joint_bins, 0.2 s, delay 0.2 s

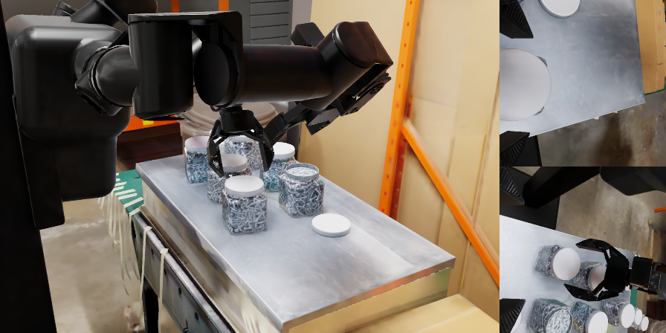R joints -46 -107 45 -112 -56 -6 85, 293 -323 446, -11 68 -72, 99 17 0, 103. L joints -66 14 -64 -123 40 85 -33, 297 -155 291, -9 -54 -84, -98 18 -1, 103. Camera -245 -1157 813, 44 81 -39, 88 -48 0

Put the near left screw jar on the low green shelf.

128 128 128 128 128 128 128 255 127 129 124 131 129 123 128 179
